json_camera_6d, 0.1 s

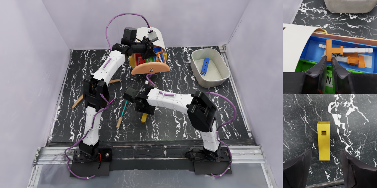R 26 91 961, 15 11 98, 96 21 -17, 51. L 74 -230 971, 89 -8 46, 30 86 -42, 10. Camera 951, -3 -50 -86
{"right": {"position": [0.026, 0.091, 0.961], "rotation": [0.226, -0.971, 0.074, 0.963, 0.211, -0.169], "gripper": 0.051}, "left": {"position": [0.074, -0.230, 0.971], "rotation": [0.357, -0.505, -0.786, 0.297, 0.859, -0.417], "gripper": 0.010}}

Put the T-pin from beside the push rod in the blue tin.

{"right": {"position": [0.025, 0.092, 0.963], "rotation": [0.225, -0.971, 0.076, 0.964, 0.210, -0.165], "gripper": 0.052}, "left": {"position": [0.074, -0.231, 0.971], "rotation": [0.358, -0.505, -0.785, 0.299, 0.859, -0.416], "gripper": 0.000}}
